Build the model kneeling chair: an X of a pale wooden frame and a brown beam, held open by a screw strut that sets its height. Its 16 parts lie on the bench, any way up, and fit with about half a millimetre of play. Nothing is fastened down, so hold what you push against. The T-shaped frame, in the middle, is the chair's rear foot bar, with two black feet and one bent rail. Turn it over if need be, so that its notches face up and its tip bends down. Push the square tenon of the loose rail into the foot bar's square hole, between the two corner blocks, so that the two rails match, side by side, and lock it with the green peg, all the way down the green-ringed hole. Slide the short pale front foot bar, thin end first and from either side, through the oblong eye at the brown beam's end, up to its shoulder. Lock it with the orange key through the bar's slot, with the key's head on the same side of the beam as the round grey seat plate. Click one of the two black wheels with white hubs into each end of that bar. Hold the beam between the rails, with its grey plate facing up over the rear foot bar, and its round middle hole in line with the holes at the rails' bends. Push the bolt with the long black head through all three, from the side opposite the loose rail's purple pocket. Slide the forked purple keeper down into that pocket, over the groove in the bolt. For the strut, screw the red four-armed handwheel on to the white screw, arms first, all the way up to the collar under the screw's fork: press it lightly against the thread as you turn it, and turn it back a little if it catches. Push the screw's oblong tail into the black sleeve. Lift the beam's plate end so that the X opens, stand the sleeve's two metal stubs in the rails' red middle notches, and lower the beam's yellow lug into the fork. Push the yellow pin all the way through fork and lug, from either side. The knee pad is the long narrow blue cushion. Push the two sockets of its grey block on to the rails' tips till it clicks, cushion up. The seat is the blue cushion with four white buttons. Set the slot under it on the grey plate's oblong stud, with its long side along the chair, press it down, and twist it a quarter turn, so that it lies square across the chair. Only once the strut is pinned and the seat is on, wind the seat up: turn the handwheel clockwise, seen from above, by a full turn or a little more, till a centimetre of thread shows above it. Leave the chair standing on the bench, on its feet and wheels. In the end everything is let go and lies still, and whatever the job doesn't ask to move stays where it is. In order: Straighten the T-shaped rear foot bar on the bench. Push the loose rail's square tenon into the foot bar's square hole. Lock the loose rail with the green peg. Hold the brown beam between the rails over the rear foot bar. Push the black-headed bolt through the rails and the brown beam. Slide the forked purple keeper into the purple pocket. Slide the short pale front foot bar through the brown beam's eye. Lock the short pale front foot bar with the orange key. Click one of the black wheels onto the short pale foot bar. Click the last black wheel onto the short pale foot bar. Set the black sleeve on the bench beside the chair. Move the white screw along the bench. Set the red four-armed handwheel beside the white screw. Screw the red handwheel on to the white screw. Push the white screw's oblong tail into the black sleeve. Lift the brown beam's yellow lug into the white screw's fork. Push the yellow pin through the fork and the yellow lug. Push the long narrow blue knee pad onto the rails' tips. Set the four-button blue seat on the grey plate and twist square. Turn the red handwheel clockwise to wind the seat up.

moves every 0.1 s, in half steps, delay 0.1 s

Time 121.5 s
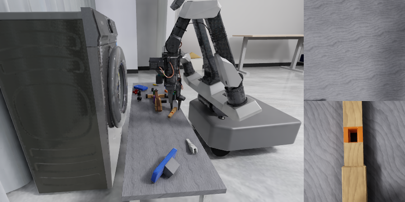C523 R536615499501600501410500543037 L520575437500600500510500599027

hold
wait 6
R500468500
R498436499
R470428520498510499500
